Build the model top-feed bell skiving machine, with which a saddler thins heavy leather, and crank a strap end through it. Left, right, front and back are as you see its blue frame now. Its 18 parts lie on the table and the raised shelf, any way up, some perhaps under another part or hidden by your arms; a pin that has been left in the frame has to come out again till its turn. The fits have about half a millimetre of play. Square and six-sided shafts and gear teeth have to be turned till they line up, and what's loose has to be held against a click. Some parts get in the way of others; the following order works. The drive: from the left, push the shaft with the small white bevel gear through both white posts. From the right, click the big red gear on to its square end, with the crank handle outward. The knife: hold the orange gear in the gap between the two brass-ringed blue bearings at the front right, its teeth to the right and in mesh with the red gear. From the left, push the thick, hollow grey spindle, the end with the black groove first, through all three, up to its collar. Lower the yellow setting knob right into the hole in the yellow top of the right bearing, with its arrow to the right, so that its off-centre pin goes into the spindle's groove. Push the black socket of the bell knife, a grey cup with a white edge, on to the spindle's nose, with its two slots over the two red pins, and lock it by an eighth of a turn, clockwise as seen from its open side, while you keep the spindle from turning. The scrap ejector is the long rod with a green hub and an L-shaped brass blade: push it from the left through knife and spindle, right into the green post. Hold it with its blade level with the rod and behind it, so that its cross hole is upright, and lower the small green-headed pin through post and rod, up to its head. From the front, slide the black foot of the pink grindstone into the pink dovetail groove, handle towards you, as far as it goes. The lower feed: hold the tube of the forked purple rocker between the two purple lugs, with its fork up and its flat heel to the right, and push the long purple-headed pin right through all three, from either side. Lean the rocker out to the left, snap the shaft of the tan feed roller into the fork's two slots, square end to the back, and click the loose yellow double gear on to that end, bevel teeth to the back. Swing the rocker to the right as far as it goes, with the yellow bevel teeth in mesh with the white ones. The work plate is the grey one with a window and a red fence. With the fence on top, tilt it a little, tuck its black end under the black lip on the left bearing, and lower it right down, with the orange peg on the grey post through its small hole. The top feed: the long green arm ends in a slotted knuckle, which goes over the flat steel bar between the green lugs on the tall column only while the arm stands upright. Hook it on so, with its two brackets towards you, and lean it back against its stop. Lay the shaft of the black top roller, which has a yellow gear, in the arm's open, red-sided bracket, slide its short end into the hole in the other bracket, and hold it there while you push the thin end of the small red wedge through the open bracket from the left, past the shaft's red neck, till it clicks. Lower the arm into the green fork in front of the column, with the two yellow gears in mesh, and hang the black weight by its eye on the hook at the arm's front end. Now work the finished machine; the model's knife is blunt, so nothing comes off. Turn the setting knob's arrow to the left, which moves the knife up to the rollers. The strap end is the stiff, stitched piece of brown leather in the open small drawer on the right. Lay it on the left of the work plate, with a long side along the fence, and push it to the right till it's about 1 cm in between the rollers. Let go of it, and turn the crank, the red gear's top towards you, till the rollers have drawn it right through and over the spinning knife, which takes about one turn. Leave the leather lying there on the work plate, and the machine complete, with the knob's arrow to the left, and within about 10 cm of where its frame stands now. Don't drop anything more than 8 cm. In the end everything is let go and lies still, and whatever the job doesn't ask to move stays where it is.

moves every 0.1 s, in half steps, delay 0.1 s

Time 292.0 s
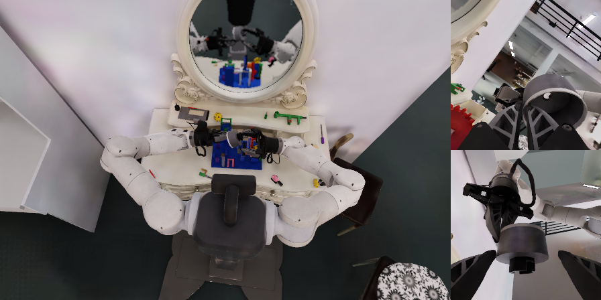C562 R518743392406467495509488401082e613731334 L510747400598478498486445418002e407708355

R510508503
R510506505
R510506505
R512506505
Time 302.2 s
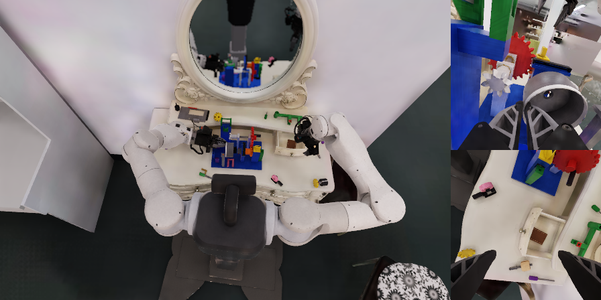C562 R587756394490597522476476594082e626710310 L505789411596525489495476403001e423715366

R504502500
hold
hold
hold
hold
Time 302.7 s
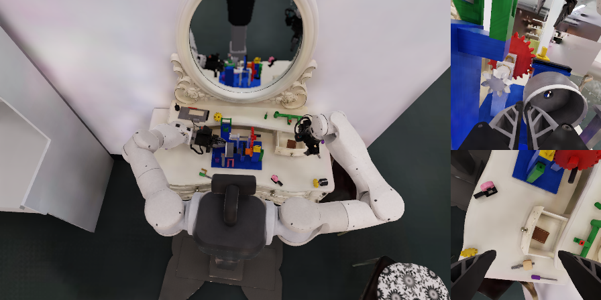C562 R588756394491597521477478595082e626710311 L505789411596525489495476403001e423715366

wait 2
L500502500502500500499
L500504500504500500500
L502506500
L502506500504502500499
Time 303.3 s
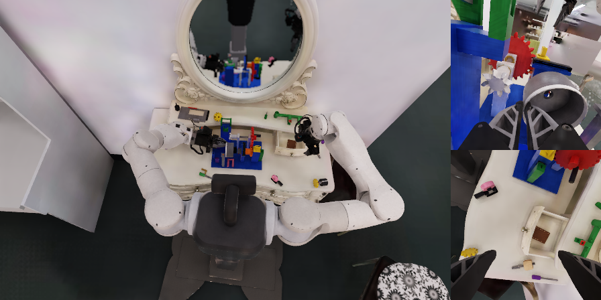C562 R588756393491597521477478595082e626710311 L505789411596525489495477403001e423715366

L500506502506502500499
L498506502
L500504500
hold
